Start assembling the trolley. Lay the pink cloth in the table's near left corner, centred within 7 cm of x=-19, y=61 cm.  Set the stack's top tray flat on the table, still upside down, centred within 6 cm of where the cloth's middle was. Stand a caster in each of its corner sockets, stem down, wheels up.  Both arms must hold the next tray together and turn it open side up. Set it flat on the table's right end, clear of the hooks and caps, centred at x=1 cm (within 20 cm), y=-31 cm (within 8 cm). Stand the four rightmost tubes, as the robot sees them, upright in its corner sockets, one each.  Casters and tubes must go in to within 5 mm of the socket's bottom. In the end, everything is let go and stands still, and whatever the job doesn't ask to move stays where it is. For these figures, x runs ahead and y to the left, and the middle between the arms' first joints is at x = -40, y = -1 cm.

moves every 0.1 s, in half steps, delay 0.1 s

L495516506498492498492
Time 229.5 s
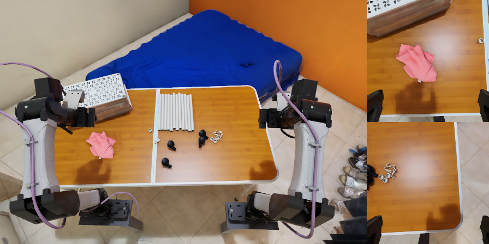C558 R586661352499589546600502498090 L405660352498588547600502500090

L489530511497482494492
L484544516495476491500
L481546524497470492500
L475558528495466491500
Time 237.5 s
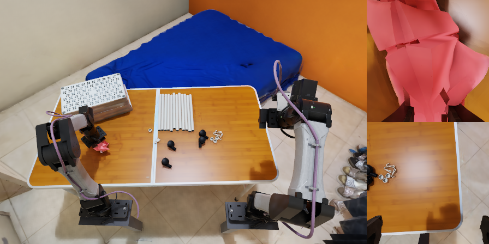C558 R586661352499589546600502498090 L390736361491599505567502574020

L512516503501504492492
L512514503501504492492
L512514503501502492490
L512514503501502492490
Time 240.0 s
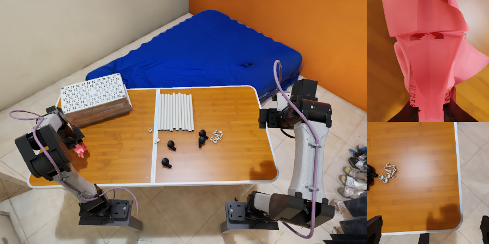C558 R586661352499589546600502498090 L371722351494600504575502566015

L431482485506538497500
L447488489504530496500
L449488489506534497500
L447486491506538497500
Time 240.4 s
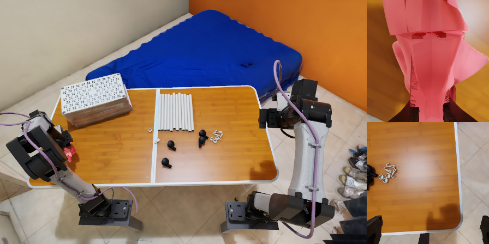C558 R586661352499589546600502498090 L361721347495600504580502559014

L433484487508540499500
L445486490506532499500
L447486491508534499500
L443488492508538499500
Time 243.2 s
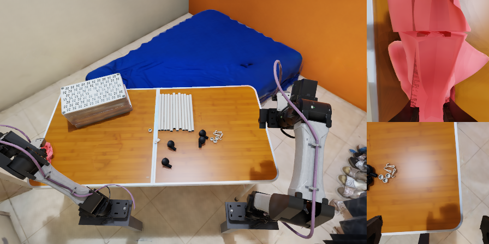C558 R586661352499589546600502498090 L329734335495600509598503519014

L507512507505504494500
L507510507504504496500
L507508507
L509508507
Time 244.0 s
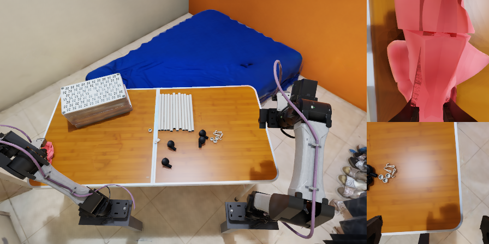C558 R586661352499589546600502498090 L329735336496599510599503517014

L508506503
L508504503
L508504501
L508504501
L508504501
L508504501
L508504501
L508504501500500496536
L508504501500500496536
L508504499498500496521
L502498496
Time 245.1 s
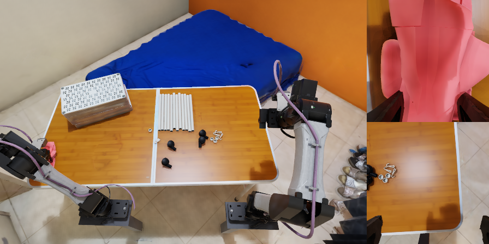C558 R586661352499589546600502498090 L330736336497599512599501517049

L502498496
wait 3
L500486498
L500474496
L501444492
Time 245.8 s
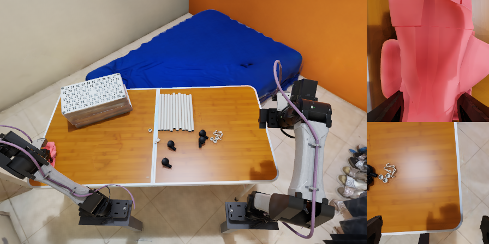C558 R586661352499589546600502498090 L330736336497599511599501517049

L501416490
L509376489494490503500
L513340491489480509500
L505356494493482513500
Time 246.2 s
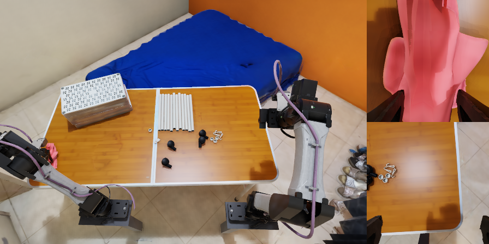C558 R586661352499589546600502498090 L333730334504600507598495518049

L511380509492478519500
L521412514490476521500
L524422525489472525500
L519416530491470531500
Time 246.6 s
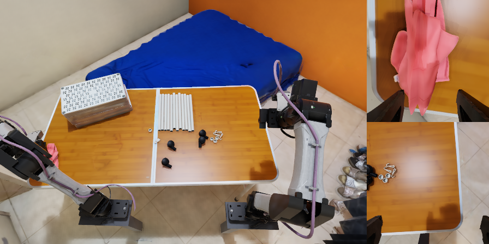C558 R586661352499589546600502498090 L337717337500600502597500525049

L529398547496464542500
L542388563497460550500
L547394569503464551500
L541406567509466549500
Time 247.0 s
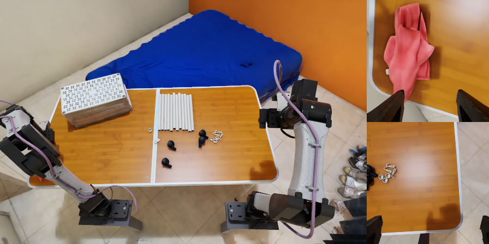C558 R586661352499589546600502498090 L347709346488599495593513534049

L526416557513466546500
L504428535514468540500
L506428541518472538500
L515424552522474540500
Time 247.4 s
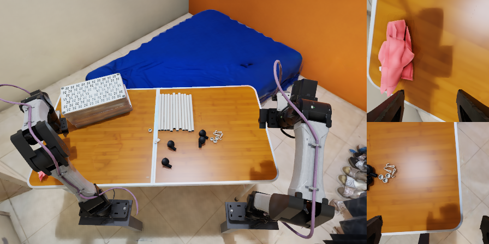C558 R586661352499589546600502498090 L356705355476597493587525542049

L527420567526476543500
L516424556526480537500
L512426556530478537500
L514430560532476537500
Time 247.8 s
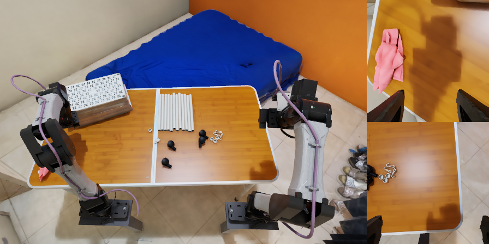C558 R586661352499589546600502498090 L364702364466594494582533546049

L521428572536476540500
L517432568535480534500
L515440568537478532500
L515448570537476532500
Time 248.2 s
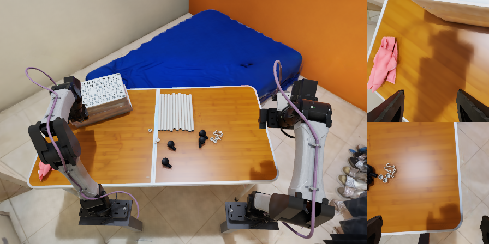C558 R586661352499589546600502498090 L372698372456590500576537554049

L522452579539476532500
L517454568535482528500
L519452568539480528500
L519450568543476529500
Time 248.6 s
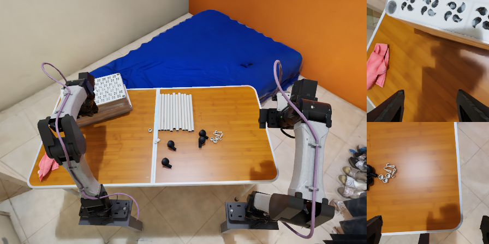C558 R586661352499589546600502498090 L379698380449586505570538561049

L524448579547476529500
L537450586549476527500
L539448586552476525500
L534446582552476523500
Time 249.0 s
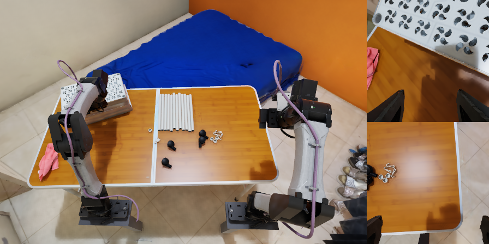C558 R586661352499589546600502498090 L387697390442580512563535570049

L536448576552476521500
L538448576554476522500
L541450575554476520500
L547452573552480517500
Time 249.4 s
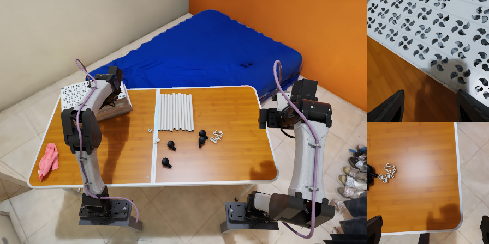C558 R586661352499589546600502498090 L397697400436574521556527578049

L549452571551482515500
L551452570551482513500
L533452554543484512500
L536458544537488512500
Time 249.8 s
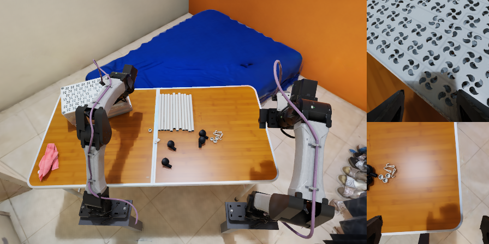C558 R586661352499589546600502498090 L408697410433568529552515584049

L542464539533492511500
L552466542531496509500
L547468535527498509500
L539466528525498509500
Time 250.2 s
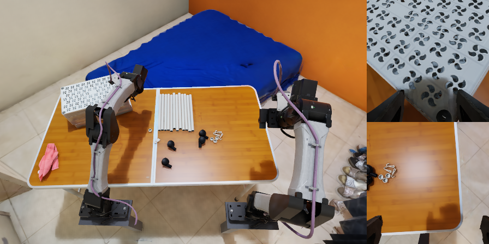C558 R586661352499589546600502498090 L415699415432564534551509586049

L528464525523498508500
L524462525521498508500
L524462525521498506500
L522462522521498506500
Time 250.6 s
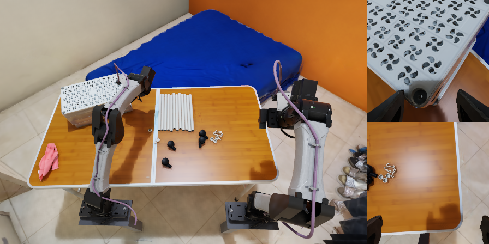C558 R586661352499589546600502498090 L424701418433563539554506584049

L516462518519498506500
L510464517517498506500
L508464519517496506500
L508462519519496506500
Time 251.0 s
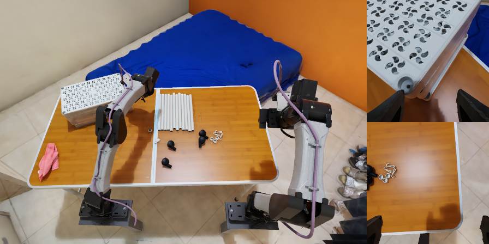C558 R586661352499589546600502498090 L427702419433563541555505583049

L510462517517498506500
L507460513517498508500
L501458512517496506500
L497458514517494506500
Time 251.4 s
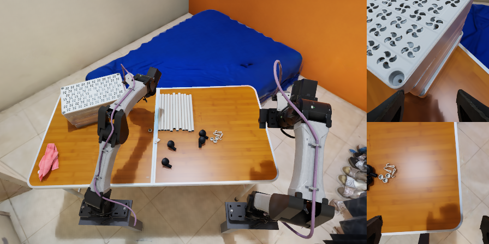C558 R586661352499589546600502498090 L430702420434562542556504582049

L493458513517494506500
L493458513517494508500
L491458509515494508500
L493460509516496506500
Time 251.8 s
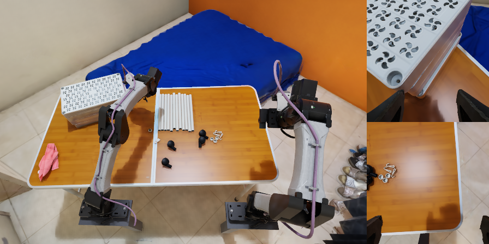C558 R586661352499589546600502498090 L430702420433561543556503583049

L495470508512498503500
L498480504508498503500
L500484502
L500486500
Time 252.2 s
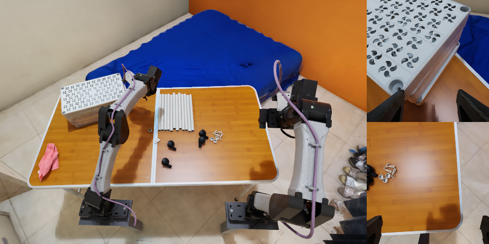C558 R586661352499589546600502498090 L429699421431557544554501584049

L502490500
L502490500
L502490500
L502490500
L502492500
L500492500
L500492500
L500492500
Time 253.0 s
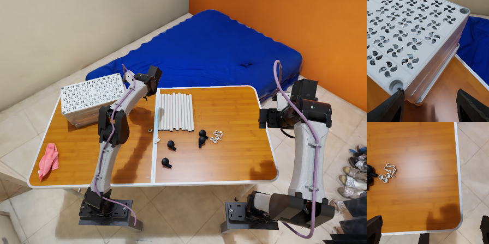C558 R586661352499589546600502498090 L429699421431557544554501584049

L500494500
hold
hold
hold
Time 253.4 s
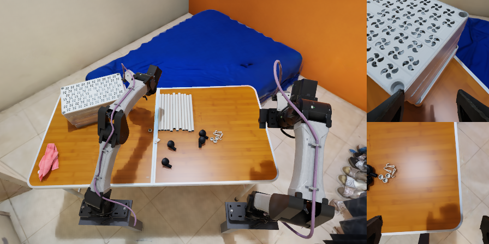C558 R586661352499589546600502498090 L429697421431557545554500584049

hold
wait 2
L500504500498500498460
L500504500498500500460
L500504500498500500470
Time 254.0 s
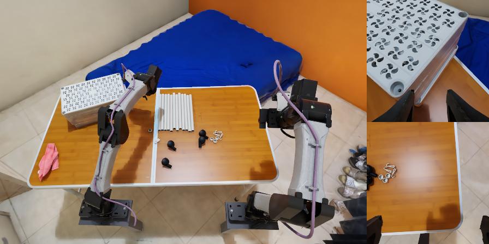C558 R586661352499589546600502498090 L429697421431556545554500584020

L500502500498500498491
hold
L500504498
L498508498
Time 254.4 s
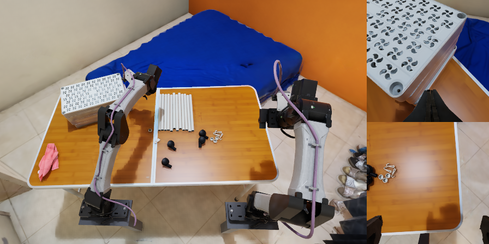C558 R586661352499589546600502498090 L429696422431557545554499584000

L502518502500502500500
L506528505
L506540505
L504542504
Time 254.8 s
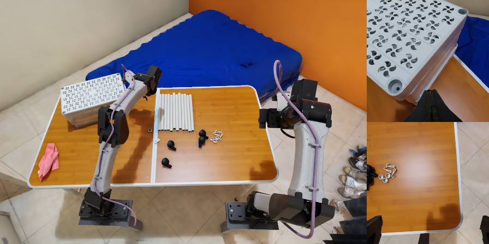C558 R586661352499589546600502498090 L429699422431557545554499584000

L500542504
L496534502
L488516501
L482500500
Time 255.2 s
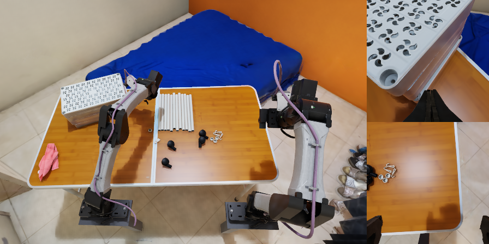C558 R586661352499589546600502498090 L429706421431558544555501584000

L476488498506504499500
L470482499506502499500
L466484497
L466488495
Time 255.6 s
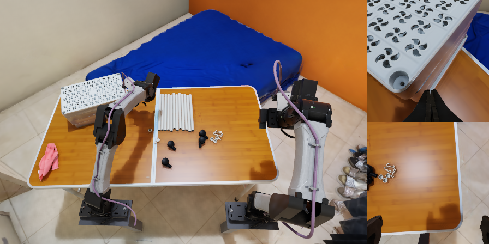C558 R586661352499589546600502498090 L427707419432558545555500583000

L467492487
L469492485
L467490485
L463492484
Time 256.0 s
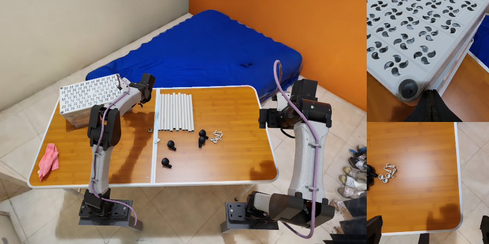C558 R586661352499589546600502498090 L422706417432558545555499583000

L462494482
L464496480
L464496480
L464494480
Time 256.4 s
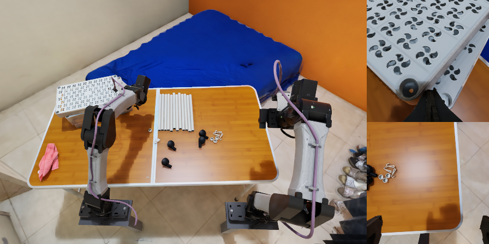C558 R586661352499589546600502498090 L418706413433558545555499583000

L464496478
L464496474
L472498481500500504500
L481498488
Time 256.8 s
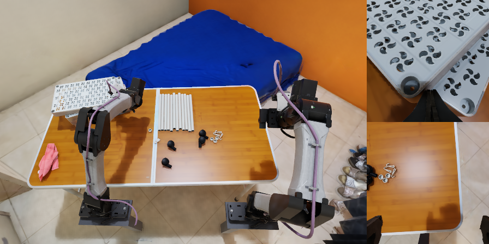C558 R586661352499589546600502498090 L413705408432558545555499583000

L499496494500498502500
L511496491
L518488480
L519482474
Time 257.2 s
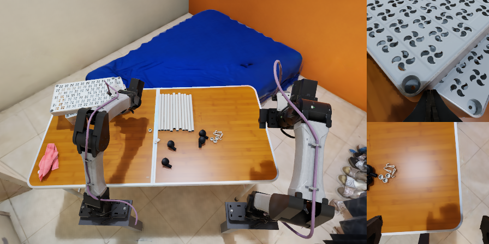C558 R586661352499589546600502498090 L412705408432558544555500584000

L519476474
L510474477
L511474473
L515474467501500506500
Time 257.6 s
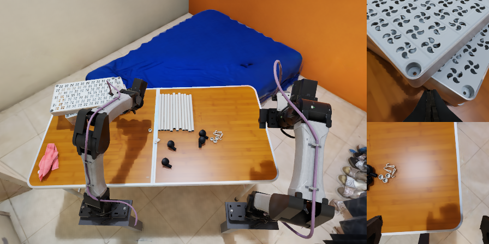C558 R586661352499589546600502498090 L416703405433559545555499583000

L513480471501500506500
L506486479501500506500
L495494485499498506500
L489500487499496508500
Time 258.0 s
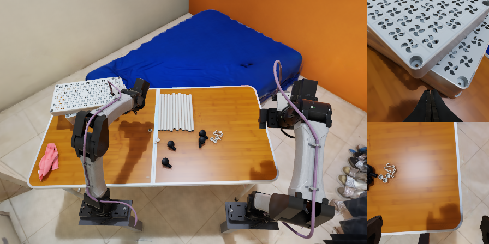C558 R586661352499589546600502498090 L419700403434559547556497583000

L491502489499496508500
L491500489499496508500
L493500491499498506500
L497500494
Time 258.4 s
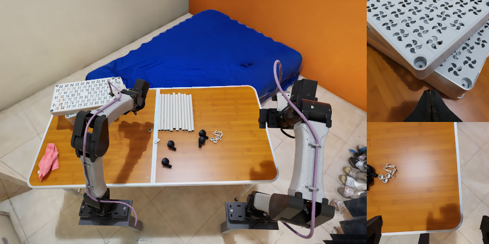C558 R586661352499589546600502498090 L419700402432558545555499583000

hold
L502496500
L502496502
L502496502
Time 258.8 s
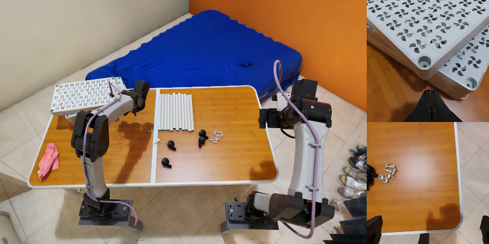C558 R586661352499589546600502498090 L418700401431557545555500584000

hold
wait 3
L500502496505500488540
L497504492508502479540
L497506488513502469540
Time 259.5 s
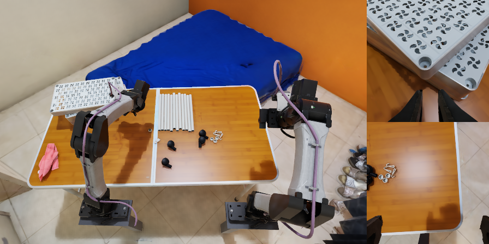C558 R586661352499589546600502498090 L418700401431557545555500584014

L501508492516502461525
L489510485519500456518
L483514474519498450506
L475514465522498446500
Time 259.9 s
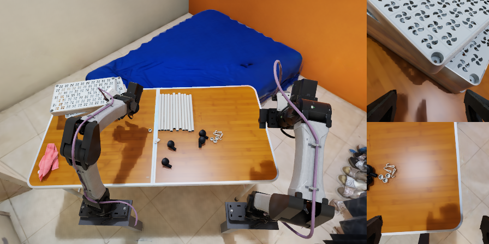C558 R586661352499589546600502498090 L416700395441564549554486583064

L475508469526498444500
L472508477528496445500
L471506485530496445500
L469506491532496447500
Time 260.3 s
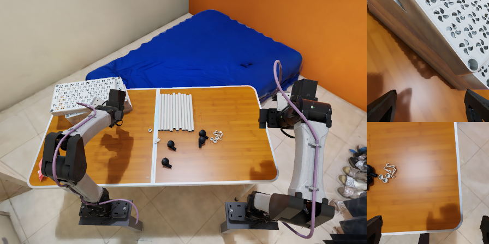C558 R586661352499589546600502498090 L408701386454570554544466583064

L466506495535496449500
L462502498537494452500
L458496502541494452500
L453490505545496456500
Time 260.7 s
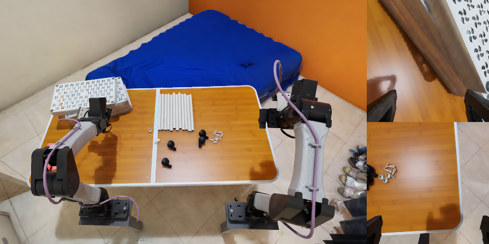C558 R586661352499589546600502498090 L399703380464571560528446580064

L451486507548496459500
L447482511552498463500
L442478514556500466500
L436470516559502472500
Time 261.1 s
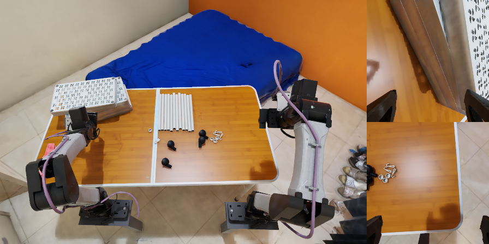C558 R586661352499589546600502498090 L387704376470565570509429570064

L434464515563504476500
L461460524552510485500
L459460524551514489500
L452466519553516491500
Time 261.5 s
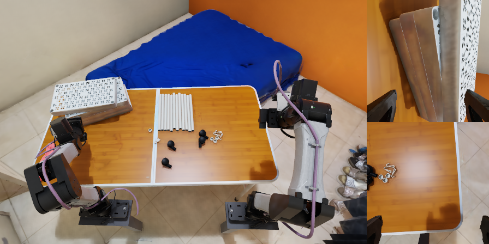C558 R586661352499589546600502498090 L375703373471551581497415553064

L456478514545514493500
L449482509545516497500
L448474513548522501500
L455474511544522503500
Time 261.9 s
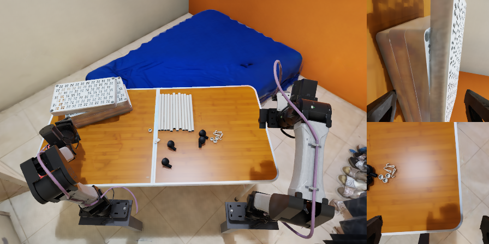C558 R586661352499589546600502498090 L365703373473538589492407537064

L449482511542526504500
L450480517544532506500
L460482522537532508500
L451480525535534510500
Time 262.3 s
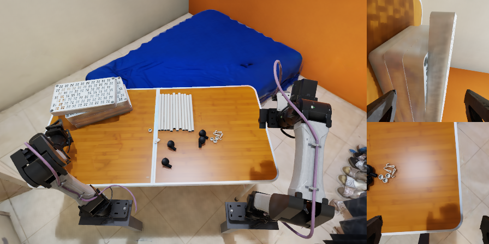C558 R586661352499589546600502498090 L354707372478525594490403524064

L459476532533536513500
L461484532529536513500
L469496527521530510500
L481496524515524508500
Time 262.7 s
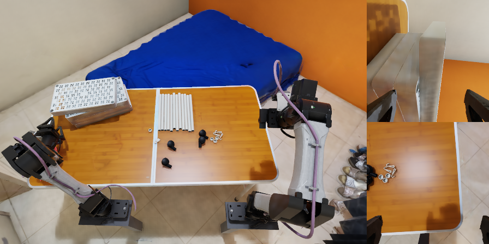C558 R586661352499589546600502498090 L344706376487513598494401513064

L487496527513522507500
L490500521511518507500
L490508517508516505500
L493512513506514505500
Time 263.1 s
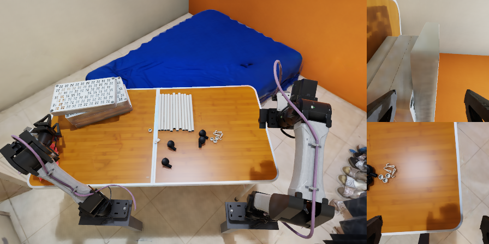C558 R586661352499589546600502498090 L340705380492508599497400508064

L493510511506512505500
L493512511506512503500
L493514511506512503500
L495514510506512503500
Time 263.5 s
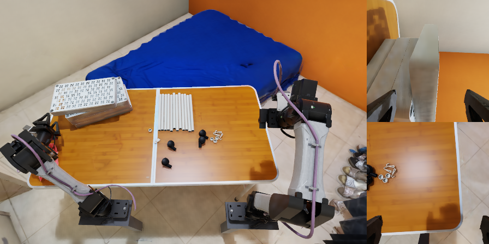C558 R586661352499589546600502498090 L338706382493507600498400507064

L500512504504510504500
L504508500504510504500
L504508500504510504500
L504508500504510504500
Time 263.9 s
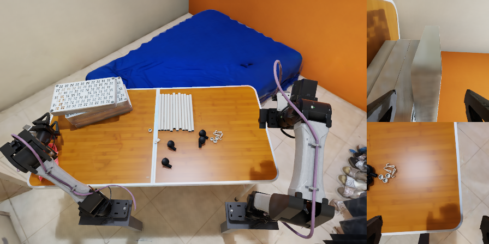C558 R586661352499589546600502498090 L337706383494507600498400507064

L504508500504510504500
L504508498504508504500
L502504498502504502500
hold
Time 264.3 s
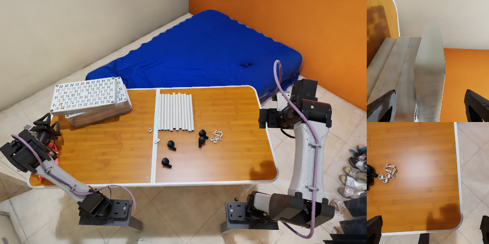C558 R586661352499589546600502498090 L338707383497506600499400506064

hold
hold
hold
hold
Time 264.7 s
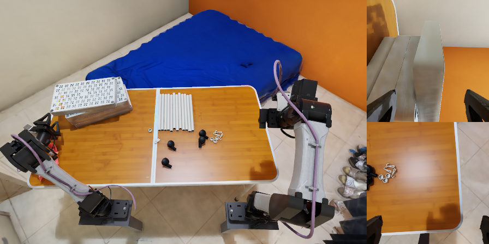C558 R586661352499589546600502498090 L338707383498505600499400505064

hold
L496504516
L493506531500496498500
L495508528
L501512532496496496500
L503510532496498496500
